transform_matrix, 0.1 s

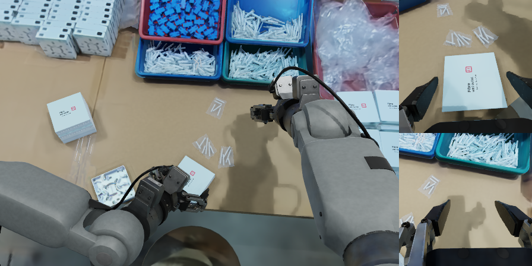R 699 -279 96, 52 24 -82, 42 -91 0, 73. L 497 -140 23, 67 -21 -71, -31 -95 0, 100. Camera 240 -239 852, 41 12 -90, 28 -96 0
right matrix: 0.746 0.417 0.519 0.699 0.341 -0.909 0.239 -0.279 0.572 -0.001 -0.820 0.096; gripper: 0.073
left matrix: 0.673 -0.306 0.673 0.497 -0.218 -0.952 -0.215 -0.140 0.707 -0.002 -0.708 0.023; gripper: 0.100

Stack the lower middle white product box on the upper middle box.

right gripper: 0.075
left matrix: 0.674 -0.306 0.672 0.497 -0.219 -0.952 -0.214 -0.140 0.705 -0.003 -0.709 0.014
